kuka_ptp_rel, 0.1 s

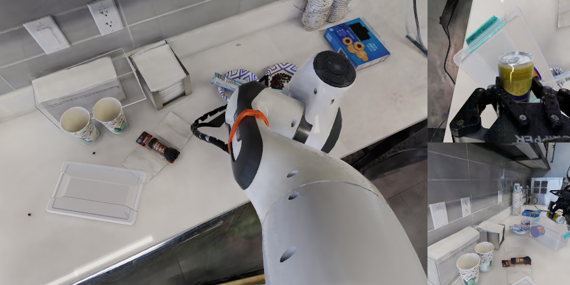R joints -21 -9 -6 -141 9 141 24, 455 -210 181, 19 3 -98, 83 52 17, 59. Camera 159 14 863, 39 -8 -92, -20 -98 0

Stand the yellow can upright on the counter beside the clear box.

PTP_REL {A1 -0.31, A2 1.96, A3 -1.84, A4 1.99, A5 4.13, A6 -0.99, A7 -1.86}
GRIP(18.7)
